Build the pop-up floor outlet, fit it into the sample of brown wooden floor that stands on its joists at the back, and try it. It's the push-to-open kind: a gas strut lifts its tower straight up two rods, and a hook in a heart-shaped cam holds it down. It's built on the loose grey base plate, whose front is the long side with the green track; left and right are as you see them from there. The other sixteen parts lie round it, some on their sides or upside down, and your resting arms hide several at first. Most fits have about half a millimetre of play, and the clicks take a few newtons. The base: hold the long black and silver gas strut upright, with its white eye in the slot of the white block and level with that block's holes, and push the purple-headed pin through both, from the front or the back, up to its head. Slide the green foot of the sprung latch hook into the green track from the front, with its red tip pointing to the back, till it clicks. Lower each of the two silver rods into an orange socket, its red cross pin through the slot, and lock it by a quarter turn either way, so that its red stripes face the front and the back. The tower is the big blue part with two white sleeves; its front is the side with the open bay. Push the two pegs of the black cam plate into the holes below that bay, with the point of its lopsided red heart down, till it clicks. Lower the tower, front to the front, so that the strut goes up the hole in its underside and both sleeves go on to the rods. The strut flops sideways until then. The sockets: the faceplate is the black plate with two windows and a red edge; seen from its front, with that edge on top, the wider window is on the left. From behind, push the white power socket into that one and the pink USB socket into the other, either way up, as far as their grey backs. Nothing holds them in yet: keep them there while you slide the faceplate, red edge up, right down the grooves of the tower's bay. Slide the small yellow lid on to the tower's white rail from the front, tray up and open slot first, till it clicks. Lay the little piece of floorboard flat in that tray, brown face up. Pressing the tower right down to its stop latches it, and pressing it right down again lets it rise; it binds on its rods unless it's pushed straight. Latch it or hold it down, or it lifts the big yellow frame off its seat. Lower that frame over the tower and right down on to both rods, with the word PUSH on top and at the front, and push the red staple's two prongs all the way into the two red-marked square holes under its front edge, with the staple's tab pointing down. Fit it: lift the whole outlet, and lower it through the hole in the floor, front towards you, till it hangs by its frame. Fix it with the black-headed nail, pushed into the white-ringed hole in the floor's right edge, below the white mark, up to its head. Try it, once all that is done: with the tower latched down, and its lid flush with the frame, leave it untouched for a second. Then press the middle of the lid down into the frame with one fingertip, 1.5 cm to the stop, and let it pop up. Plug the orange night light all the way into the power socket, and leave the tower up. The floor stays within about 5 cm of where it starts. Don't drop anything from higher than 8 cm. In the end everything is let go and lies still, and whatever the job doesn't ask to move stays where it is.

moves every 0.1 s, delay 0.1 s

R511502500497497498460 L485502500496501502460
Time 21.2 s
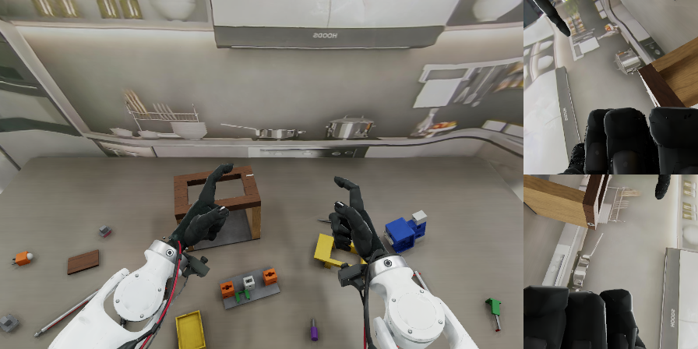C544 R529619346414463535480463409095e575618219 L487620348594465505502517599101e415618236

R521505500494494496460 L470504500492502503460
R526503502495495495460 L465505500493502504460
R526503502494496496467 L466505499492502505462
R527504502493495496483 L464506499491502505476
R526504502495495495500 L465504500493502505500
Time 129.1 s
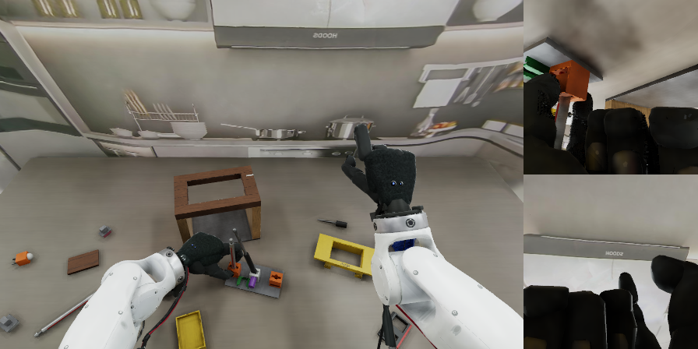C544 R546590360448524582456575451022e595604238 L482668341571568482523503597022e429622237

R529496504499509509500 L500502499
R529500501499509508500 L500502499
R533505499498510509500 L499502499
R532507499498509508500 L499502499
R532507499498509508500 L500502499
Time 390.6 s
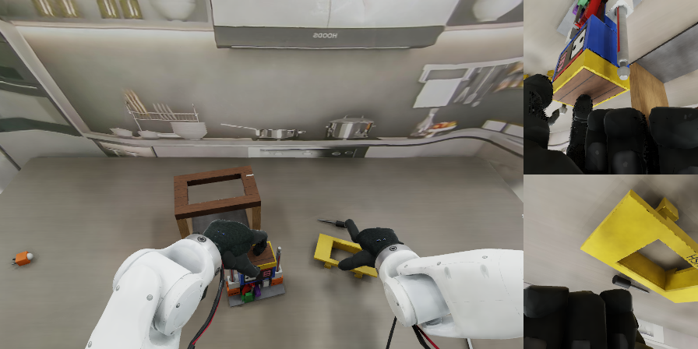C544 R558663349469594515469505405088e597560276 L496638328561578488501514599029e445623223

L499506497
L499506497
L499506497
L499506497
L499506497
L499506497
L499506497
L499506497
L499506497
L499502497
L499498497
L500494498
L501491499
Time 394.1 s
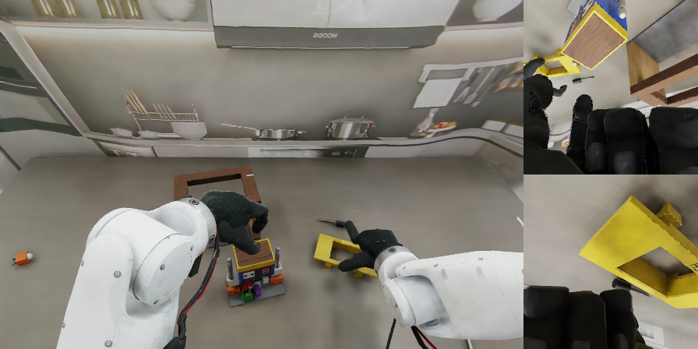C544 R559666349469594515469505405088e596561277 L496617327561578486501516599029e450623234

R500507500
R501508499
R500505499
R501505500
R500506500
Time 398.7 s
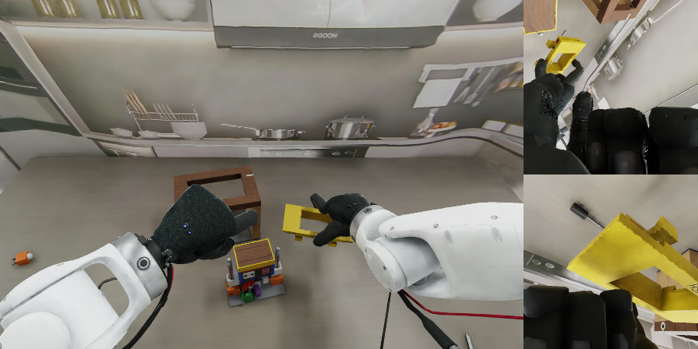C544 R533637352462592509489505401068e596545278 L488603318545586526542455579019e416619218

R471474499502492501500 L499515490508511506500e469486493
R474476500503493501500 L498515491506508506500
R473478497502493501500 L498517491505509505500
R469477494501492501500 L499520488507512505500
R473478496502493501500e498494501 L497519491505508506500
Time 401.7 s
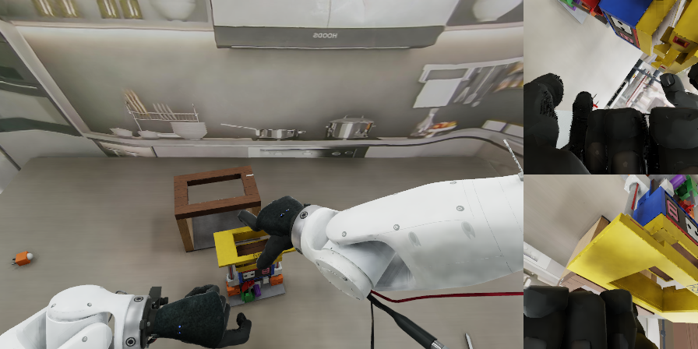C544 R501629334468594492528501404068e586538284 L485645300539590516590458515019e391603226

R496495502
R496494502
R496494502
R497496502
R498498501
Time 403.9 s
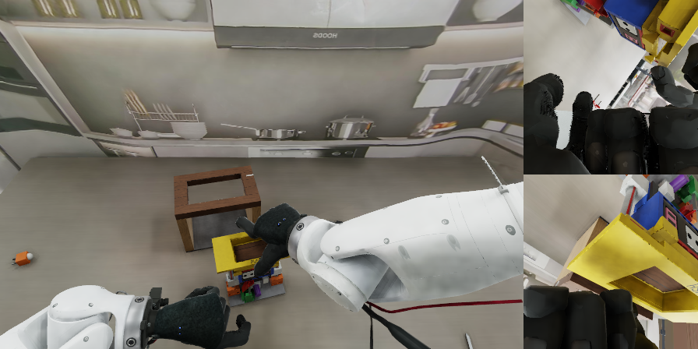C544 R499634334467594495528504404068e584542286 L485646300539591516590459515019e391604227

R501502499
R500502499
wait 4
R501504500
R501508501499499500500
R501509501
R500509500
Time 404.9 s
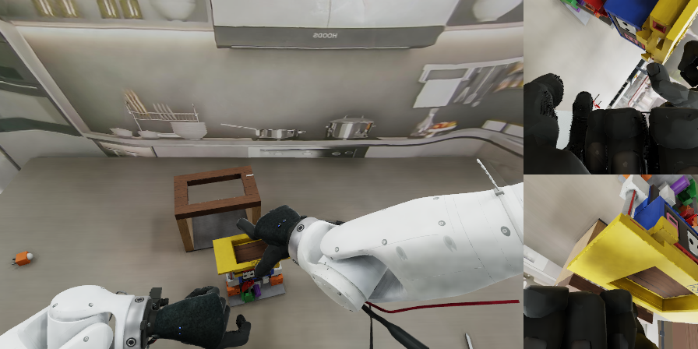C544 R500636334467594494529504404068e584543286 L485646300539591516590459515019e391604227

R500507499
R500507499
R500507500
R500507500
R500504499
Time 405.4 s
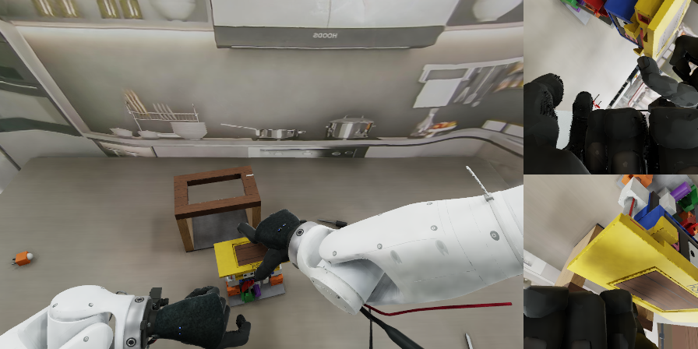C544 R500639334467594494529504404068e583545287 L485646300539591516590459515019e391604227

hold
hold
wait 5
R500501499500499500522
R500501499500499500522
R500500501500500500511
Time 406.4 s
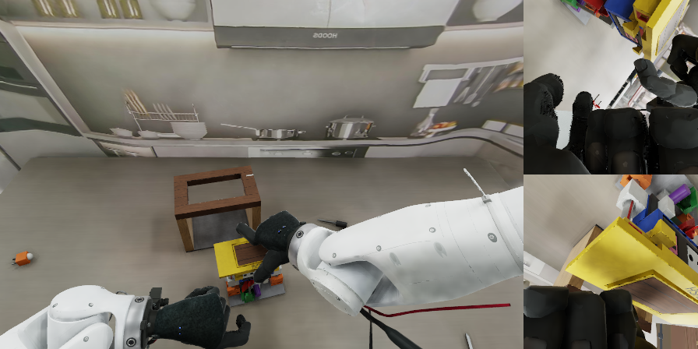C544 R500640334468594493530503405087e583545287 L485646300539591516590459515019e391604227

R499498502
R499498501
R499498501
R499498501
hold
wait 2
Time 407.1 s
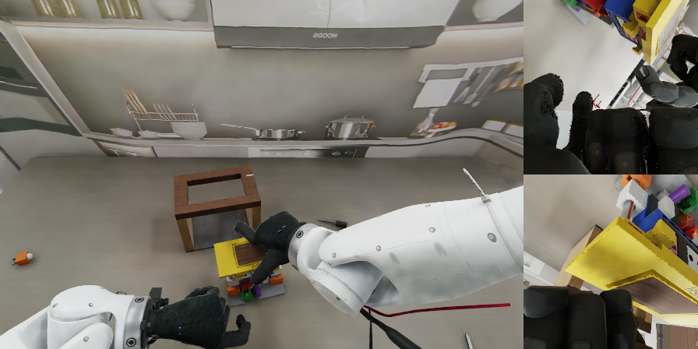C544 R500640334468594493530503405088e583544286 L485646300539591516590459515019e391604227

hold
R500491500
R500482501
R500476502
R500476502501501501500
R500486501
R501496500
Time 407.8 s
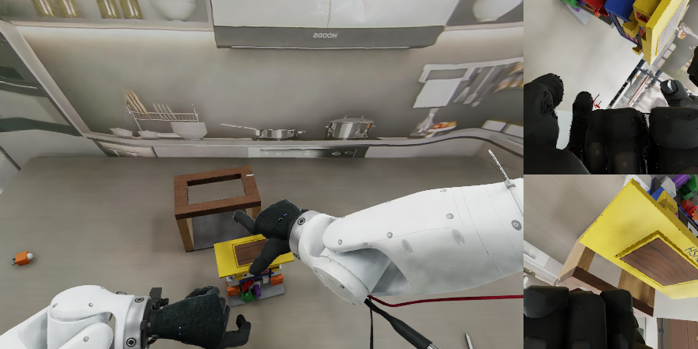C544 R499631335467594494529505404088e585540285 L485646300539591516590459515019e391604227

hold
hold
hold
R509498499501502501460
R515495499501504502460
R519495498501506502462
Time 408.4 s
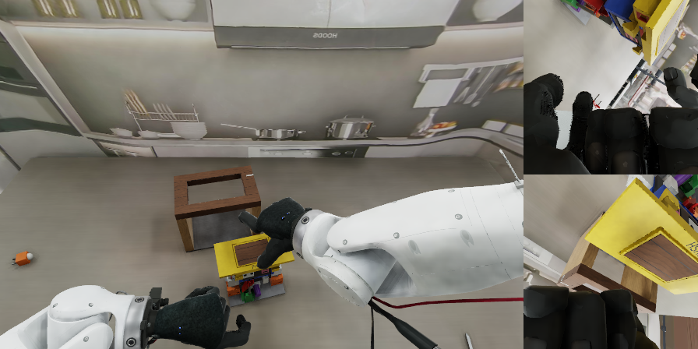C544 R502629334465594496526506404047e588540283 L485646300539591516590459515019e391604227

R518494498502505503478
R518495497501505503493
R518494497501505502500
R524491496502507503500
R531489496503509505500
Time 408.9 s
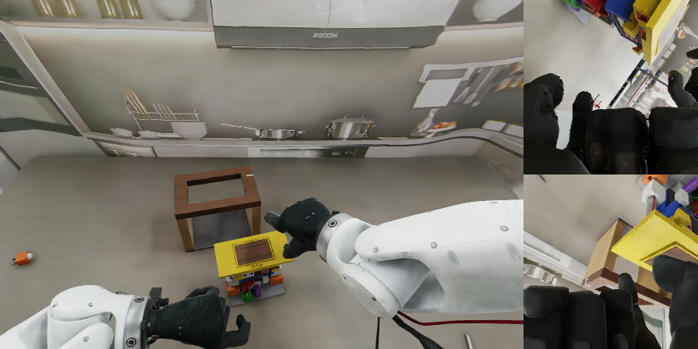C544 R512625334460592503516510402023e596540276 L485646300539591516590459515019e391604227

R534489496503510505500
R521494497502507503500
R522495496502506503500e519508478
R530494494502508505500e524511469
R536494493502511506500
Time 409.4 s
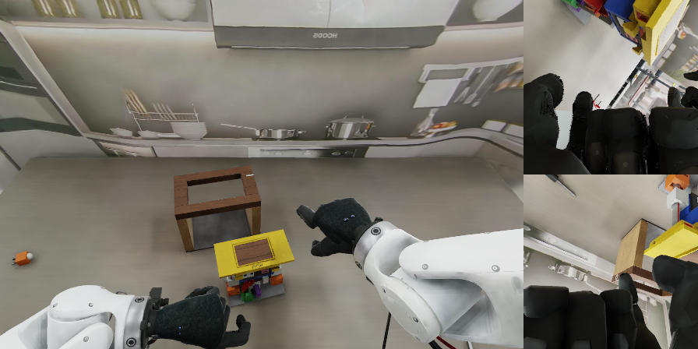C544 R527621332454588514500516401023e607542264 L485646300539591516590459515019e391604227

R521497495502507503500
R521500494502506503500
R529500492503508505500
R537503490502511505500
R522503493501506503500
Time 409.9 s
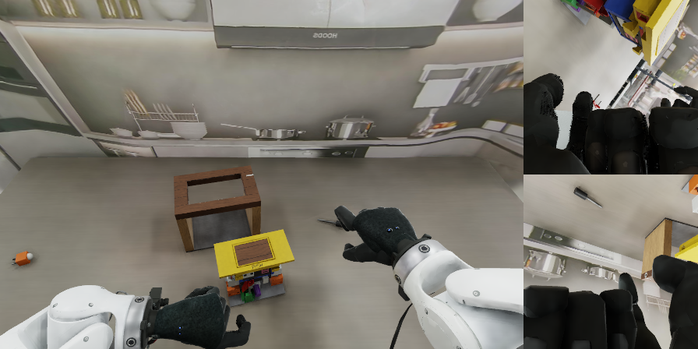C544 R542620329451583526483521404023e616547249 L485646300539591516590459515019e391604227

R522502494501506503500
R529501493503508505500
R535503490502510506500
R522503493501507503500
R522503494501507503500
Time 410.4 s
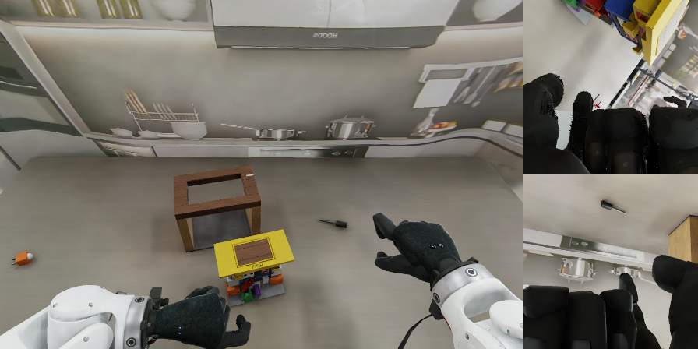C544 R555620325450579536470522407023e620553232 L485646300539591516590459515019e391604227

R529504491503508504500
R536507489503510505500
R523505493501506503500
R523506493501506503500
R529506492502508505500e498501481
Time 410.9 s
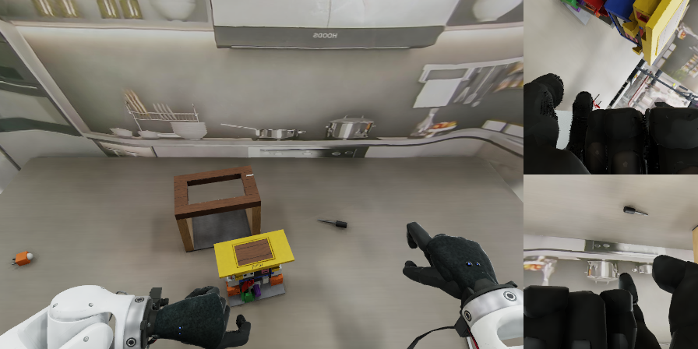C544 R568622322449573545457524413023e620557218 L485646300539591516590459515019e391604227

R536509489502510505500e498500481
R522506492501506502500
R523507492501506502500
R529505492503508504500
R536510489502510505500
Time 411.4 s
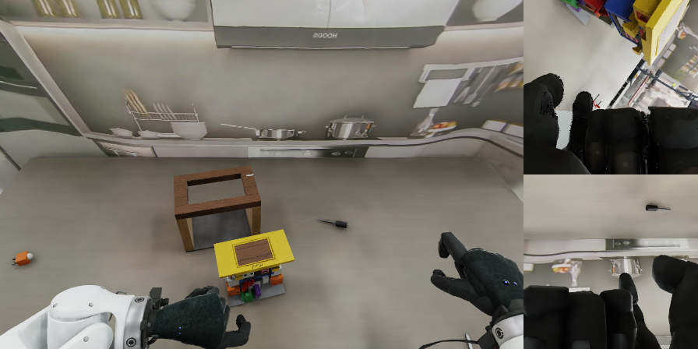C544 R584625317451566557442524422023e619559209 L485646300539591516590459515019e391604227

R522507492501506503500
R522507492502506502500
R528508490503508504500
R535513488502510505500
R522508493501507503500e500500499
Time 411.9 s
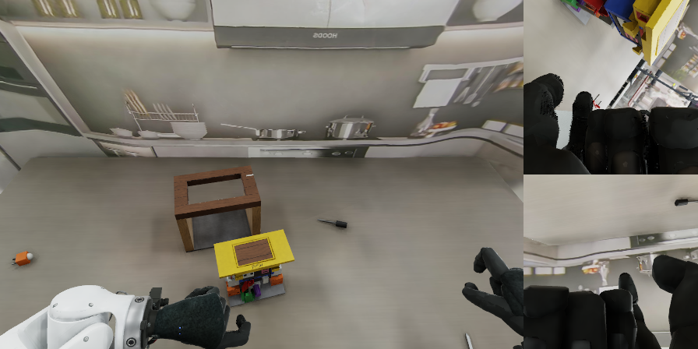C544 R596628313455561565431523431023e617561204 L485646300539591516590459515019e391604227

R521508492502507503500e500499501
R526510490503508504500
R533515487502510505500
R521509492501506503500
R520509492502507503500
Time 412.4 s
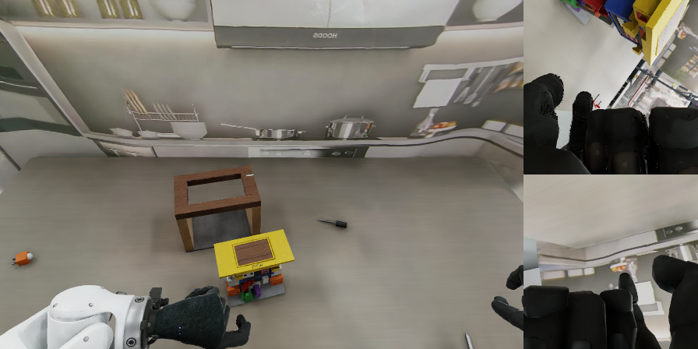C544 R609632309460555573421520442023e616563202 L485646300539591516590459515019e391604227

R527511490503510505500
R530515487503511505500
R528515488504512506500
R528518487504514507500e494518496
R519513491503510505500e496513499
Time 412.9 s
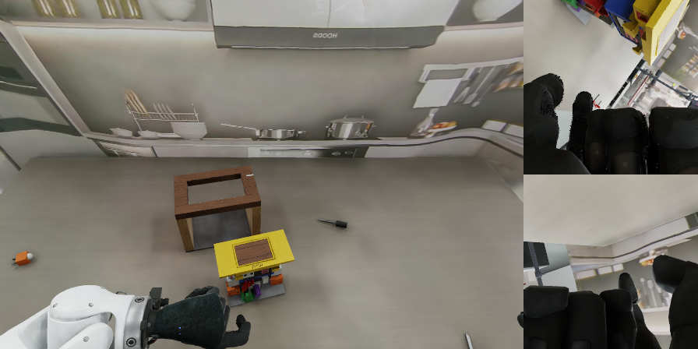C544 R623639303472546584409514462023e613569199 L485646300539591516590459515019e391604227

R516515491503510505500
R521519489505514507500
R515525488505516508500
R505525491505516508500
R494525494505515508500
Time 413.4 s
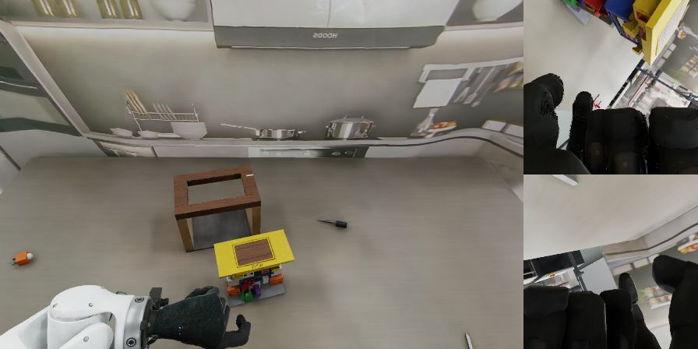C544 R630649297488537592401505486023e607582196 L485646300539591516590459515019e391604227

R488523496505512507500
R487519498504510506500
R494510499502505503500
R495508499501504502500
R494509498501505503500e483516496
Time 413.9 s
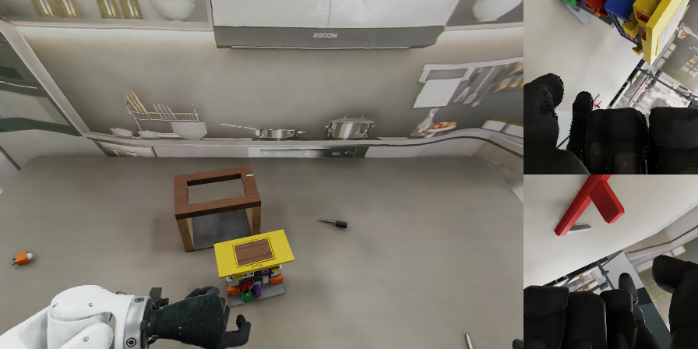C544 R626656296500531595400497501023e598595194 L485646300539591516590459515019e391604227

R492511498502505503500e480517495
R497507498502505502500
R497506499501504502500
R496507499501503502500
R495507499501503502500
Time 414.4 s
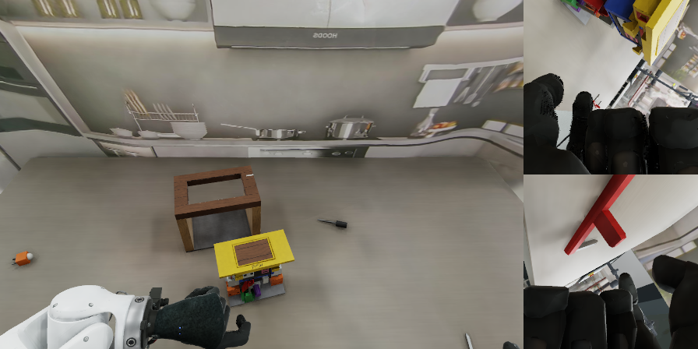C544 R623660295506529596401493508023e591601194 L485646300539591516590459515019e391604227

R495507499501503502500e485511498
R497505499e487509497
R501502498
R502499499
hold
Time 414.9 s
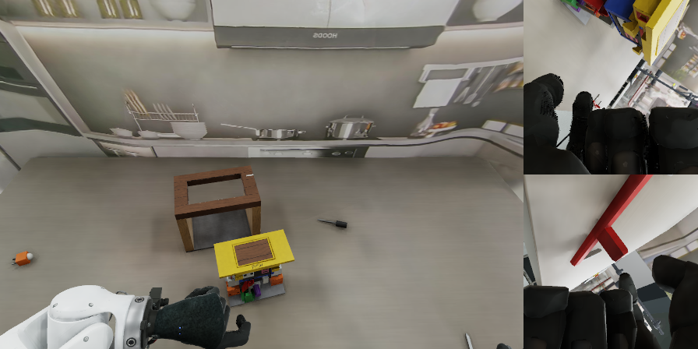C544 R622662295508528596401491511023e587604194 L485646300539591516590459515019e391604227

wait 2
R502506501499501499500
R503510501
R501509501
R500507501
R499508501500500499500
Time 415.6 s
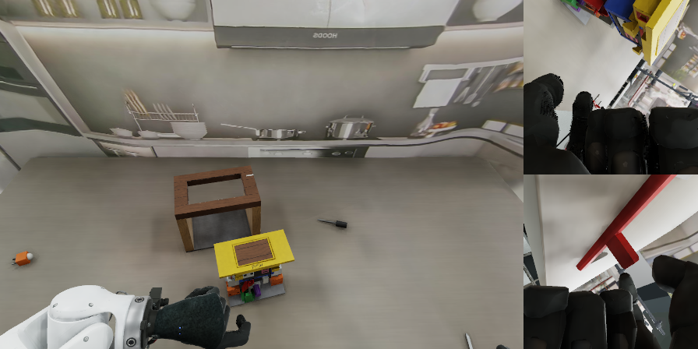C544 R623665295509529595401492512023e586605195 L485646300539591516590459515019e391604227

R499508501e491507502
R499507500e492506500
R502506500
R501506501
R500505501
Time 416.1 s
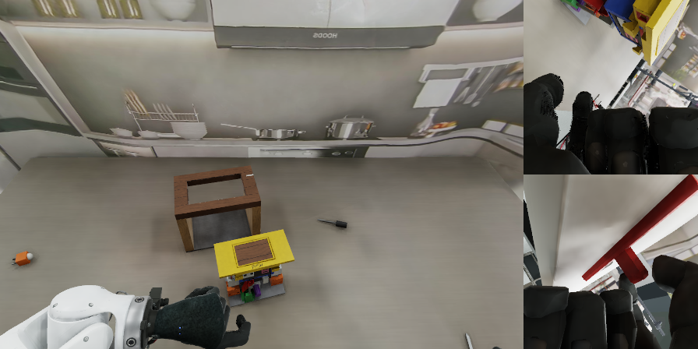C544 R623668295510528595401493512023e584607196 L485646300539591516590459515019e391604227

R499503500
hold
hold
hold
R499500500500500500482
R499500500500500500482
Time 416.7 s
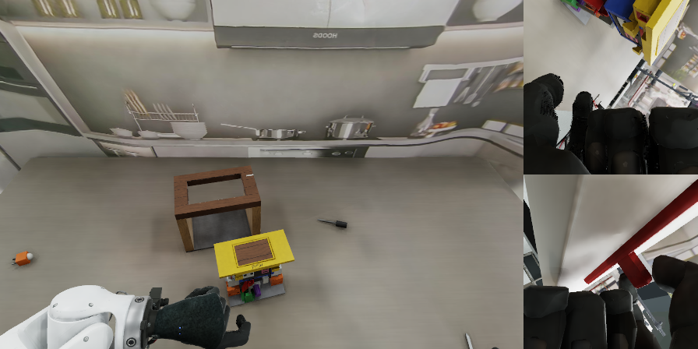C544 R623669295510528595401493512012e584608196 L485646300539591516590459515019e391604227

hold
hold
hold
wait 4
R500489500 L493492495496498501511
R500477500 L487485490491496503511
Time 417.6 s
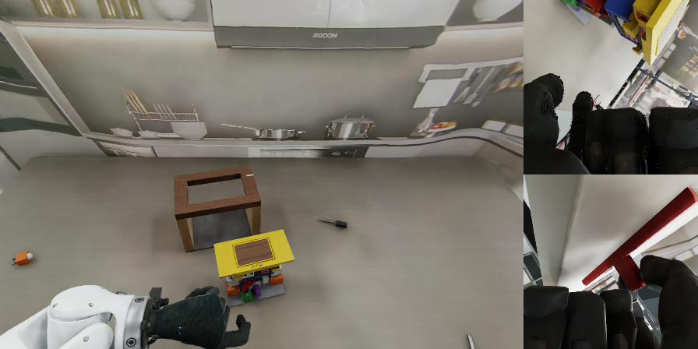C544 R622668295510529595401492512012e584606195 L485645299538591514590460517023e389602226

R498474501503497507490 L483482487490496503506
R494479502506495514490 L483482485490496503500
R492485501507495516490 L484484488489496504500
R492488501507495516490 L486484490489496503500
R492489501507495516490 L489485496490496503500
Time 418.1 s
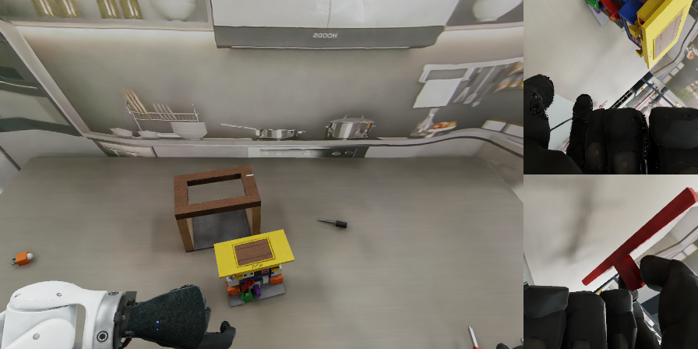C544 R617660296495520598406465502012e588599188 L476635293532595496590471533028e384596222

R493489501507495516490 L490487499489496503500
R491490501506495516490 L492487504490495503500e493492509
R490490501506495515490e500489488 L494487507491495503500e491489514
R486489502505494515490e499490489 L494489508490496504500
R484491502504494516490 L495489510490496503500
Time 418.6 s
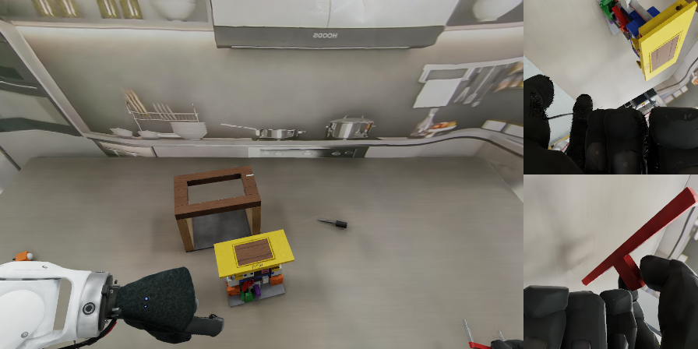C544 R610656297481506598422438489012e589593182 L473629294528593478588484545028e381592226

R481491503504494517490 L497488513491496503500e493490523
R479491504504493516490 L497489515490496503500e490484528
R478491504504493516490 L495491517490496504500
R478492504503493516490 L496490519491495504500
R477491504503492516490 L499490519491496503500e499491527
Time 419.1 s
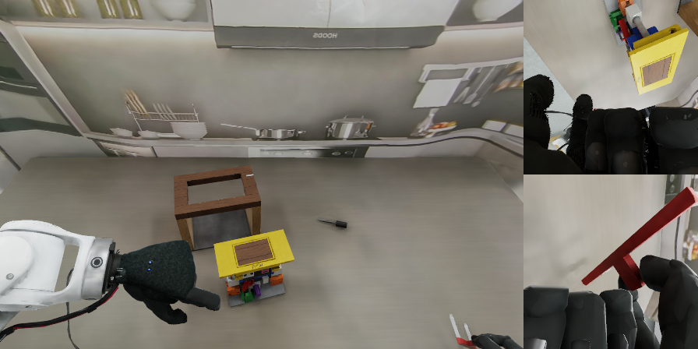C544 R599653299470493595446419477012e590590179 L472625300526589463584497554029e380590236

R476491505503492516490 L501491520491496503500e500491529
R475492505502492516490 L498492522491495504500
R473493505501492516490 L500491522490495503500
R471493505500492515490 L503492523490496503500
R469493505500492515490 L504493524491496503500
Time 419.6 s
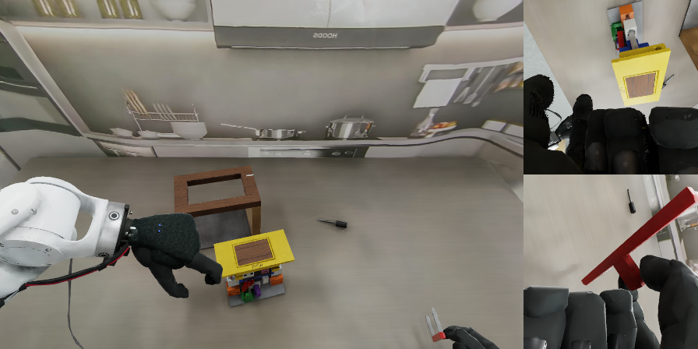C544 R584650301461480590477407470012e592588180 L472622309525581448579514559029e383588249

R467493506500491516490 L505494524491495502500
R466494506499491517490e509501510 L505495523490495502500
R470494506499492515490e509502511 L506496522490496502500e512495527
R475496505500493512490 L506496519492497502500e511495523
R480497504500495510490 L504497516494497502500
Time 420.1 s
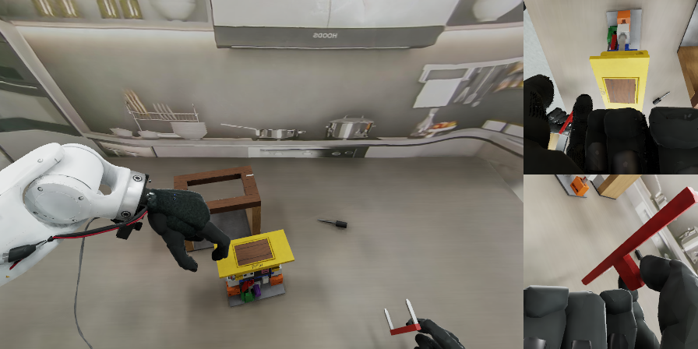C544 R567647303456469584509405470012e594589183 L474620319526572436574528561029e388588261

R490498502500497505490 L503498509497498501500
R492498502500497504490 L503499507498499500500
R490499502499497505490 L503500507497499500500
R490499502499498504490 L503500507496498501500
R492499502499498503490 L503500506497498501500
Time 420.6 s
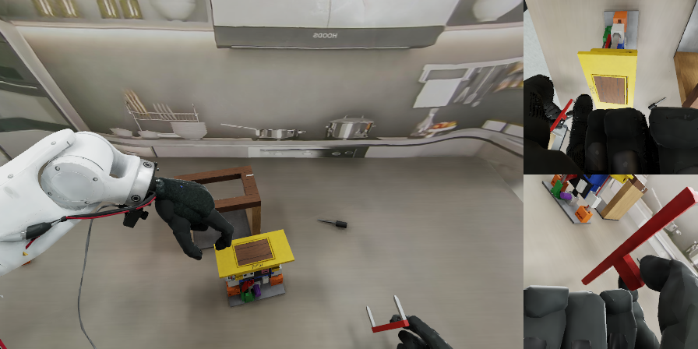C544 R561647304455466582520406472011e595591185 L475620323527568432571533562029e391587266

R493498502500498504490 L503500505498499500500
R494498502500498504490 L502500504498499500500
R494500502499498503490 L502500504497499501500
R494499502499498503490 L502499505
R497499501 L502499504
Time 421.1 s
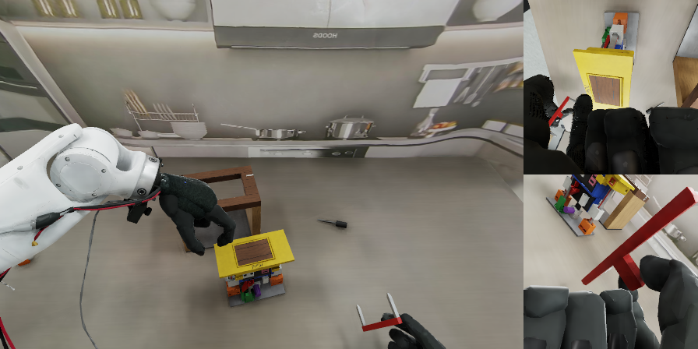C544 R557646305454463581527407474011e595592187 L476620325528566430570536562029e394587269

L502500501
hold
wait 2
R486498503499497507490 L504502509494498501500
R471496505497494514490 L508503518490496502500
R479497504498496509490 L507501514494497501500
